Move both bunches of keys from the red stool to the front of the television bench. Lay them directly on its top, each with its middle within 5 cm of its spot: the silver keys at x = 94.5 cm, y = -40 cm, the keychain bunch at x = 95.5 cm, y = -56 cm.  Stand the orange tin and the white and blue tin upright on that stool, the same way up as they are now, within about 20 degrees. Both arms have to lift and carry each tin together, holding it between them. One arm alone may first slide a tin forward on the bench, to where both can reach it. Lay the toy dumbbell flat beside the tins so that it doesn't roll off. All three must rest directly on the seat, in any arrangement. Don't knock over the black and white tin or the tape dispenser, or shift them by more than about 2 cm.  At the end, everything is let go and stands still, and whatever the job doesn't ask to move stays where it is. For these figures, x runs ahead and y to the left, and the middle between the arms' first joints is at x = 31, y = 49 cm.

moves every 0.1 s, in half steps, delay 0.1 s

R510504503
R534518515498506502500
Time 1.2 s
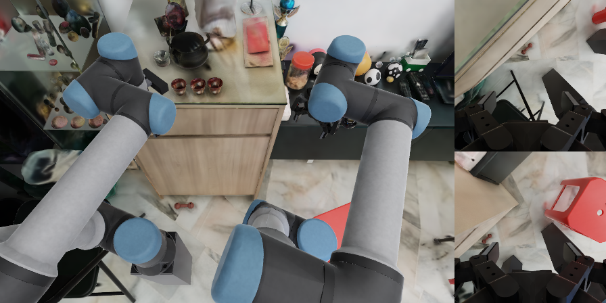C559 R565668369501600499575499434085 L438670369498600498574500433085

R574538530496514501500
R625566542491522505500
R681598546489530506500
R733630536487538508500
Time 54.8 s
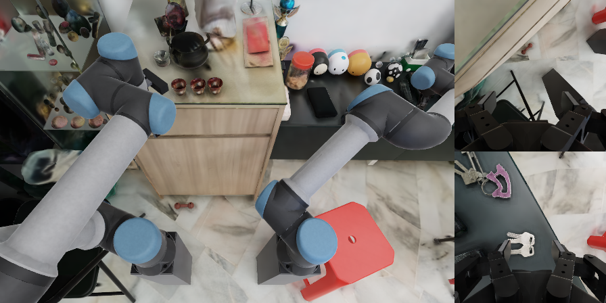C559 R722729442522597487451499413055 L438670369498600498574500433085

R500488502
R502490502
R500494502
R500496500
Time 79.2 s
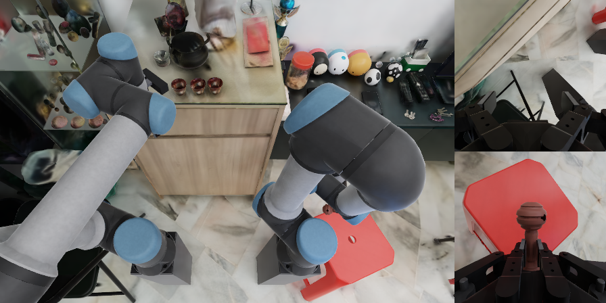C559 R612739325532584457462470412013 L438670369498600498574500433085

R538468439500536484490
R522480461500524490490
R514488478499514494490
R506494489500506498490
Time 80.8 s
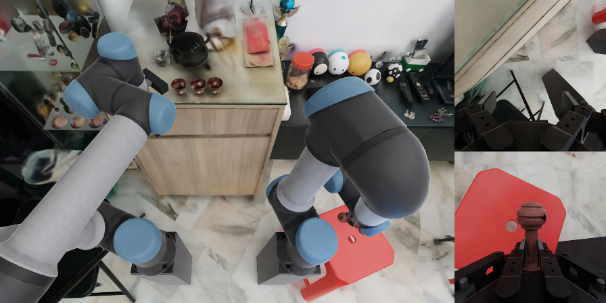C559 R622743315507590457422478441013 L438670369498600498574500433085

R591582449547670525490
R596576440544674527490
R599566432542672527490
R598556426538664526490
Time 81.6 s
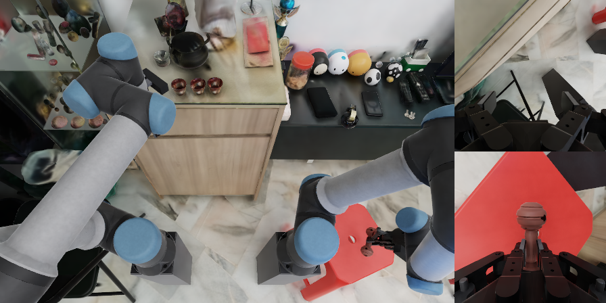C559 R643759300464592519426460554013 L438670369498600498574500433085

R524508477507534507490
R512504488503518505490
R507504495502508502490
R504502499
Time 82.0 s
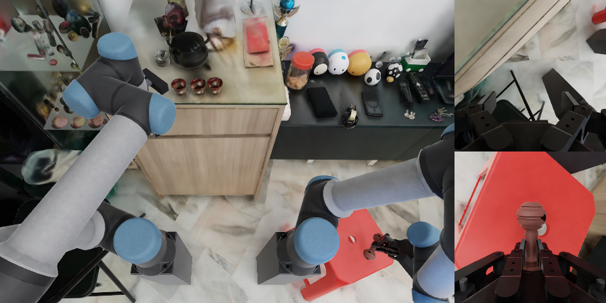C559 R646760297465590527435456563013 L438670369498600498574500433085

hold
hold
hold
hold
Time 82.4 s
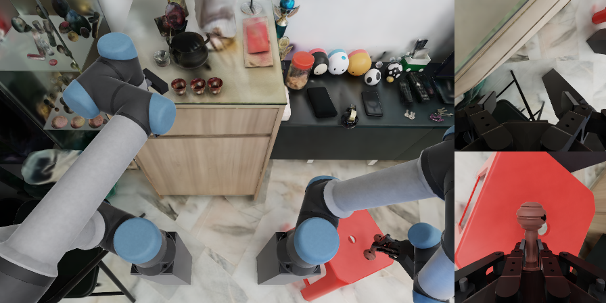C559 R646760297465590527436456563013 L438670369498600498574500433085

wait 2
R498510500
R498518500
R498524500
R498528500
R498528500
R498526502
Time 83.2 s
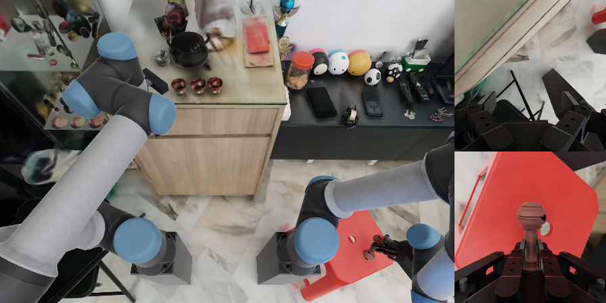C559 R647763297465590527436456563013 L438670369498600498574500433085

R498524502
R498522502
R496520501
R496518501
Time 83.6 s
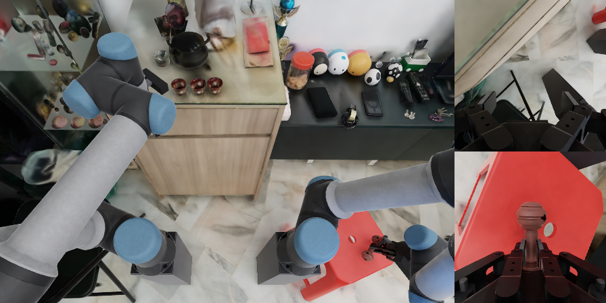C559 R647765297465590527436456563013 L438670369498600498574500433085

R496516501
R496516501
R496514501
R498512502
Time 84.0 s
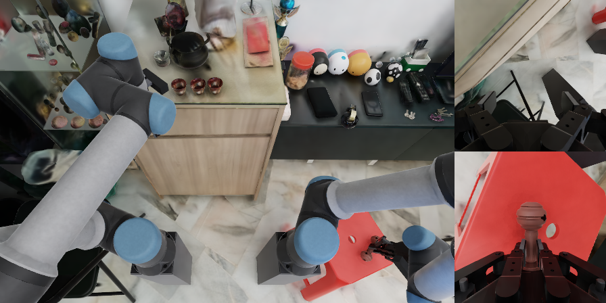C559 R647767297465590527436456563013 L438670369498600498574500433085

R498512500
R498510500
R498508500
R498508500
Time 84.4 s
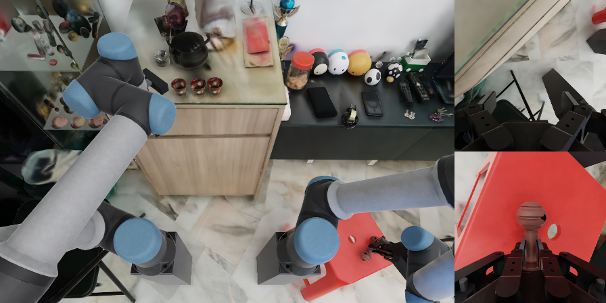C559 R646769297465590527436456563013 L438670369498600498574500433085

R498508500
R498508500
R498508500
R498508500
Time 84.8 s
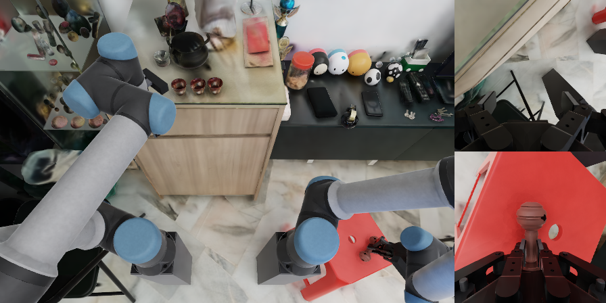C559 R646770297465590527436456563013 L438670369498600498574500433085

R498508500
R498508500
R498508500
R498506500
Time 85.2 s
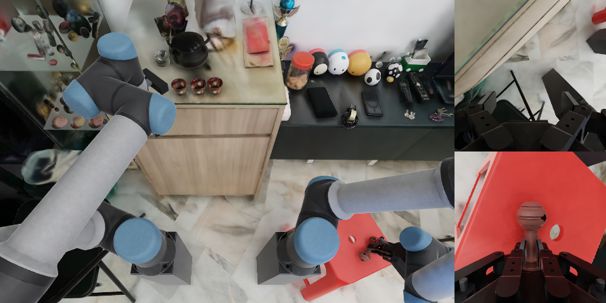C559 R646770297465590527436456563013 L438670369498600498574500433085

R498504500
hold
hold
hold
R498502500500500500540
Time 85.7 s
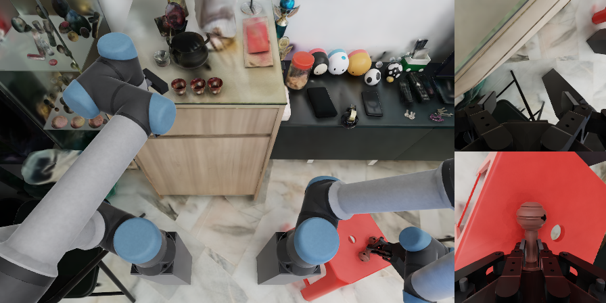C559 R646771297465590527436456563013 L438670369498600498574500433085

R498502500500500500540
R498500500500500500540
R498500500500500500540
R500500500500500500540
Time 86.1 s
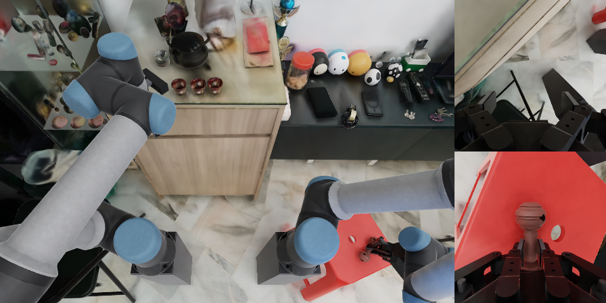C559 R646771297465590527436456563033 L438670369498600498574500433085

R500500500500500500540
R500500500500500500526
R500500500500500500521
R500500500500500500518
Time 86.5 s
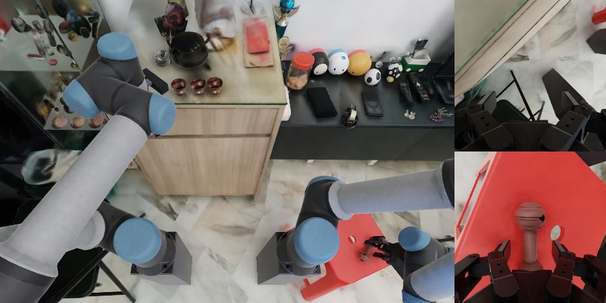C559 R646771297465590527436456563066 L438670369498600498574500433085

R500500500500500500508
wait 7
R500488500
R502476500
R502464500
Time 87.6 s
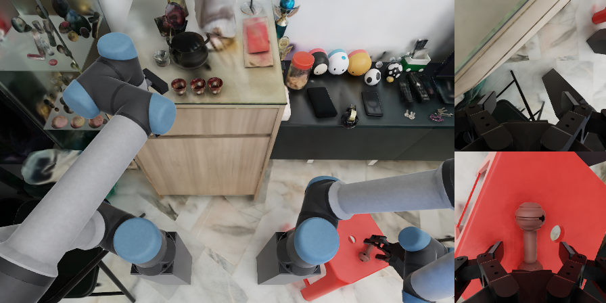C559 R646771297465590527436456563074 L438670369498600498574500433085

R502456500
R502452500
R502450500
R502448498
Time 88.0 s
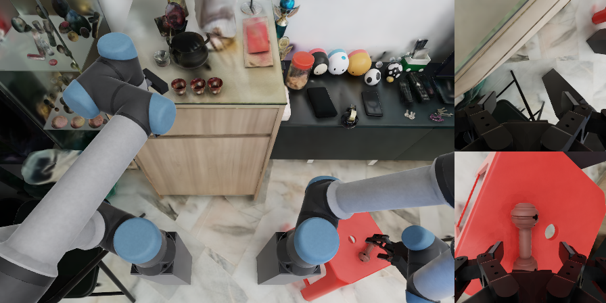C559 R646766297465590527436456563074 L438670369498600498574500433085

R502448498
R502454498
R504466499
R504478499
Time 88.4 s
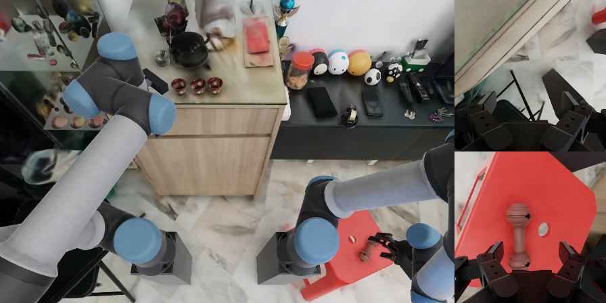C559 R646760297465589527436456563074 L438670369498600498574500433085

R504488499
R504492499
R504494499
R504496499
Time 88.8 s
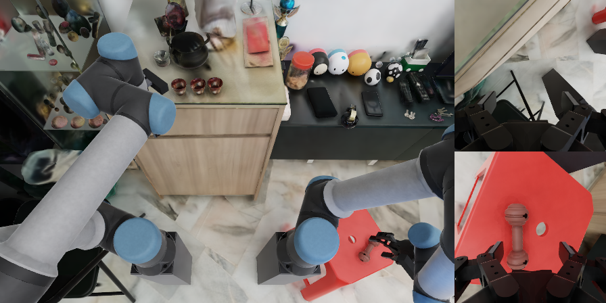C559 R646759297465589527436456563074 L438670369498600498574500433085

R504496499
R504498499
hold
hold
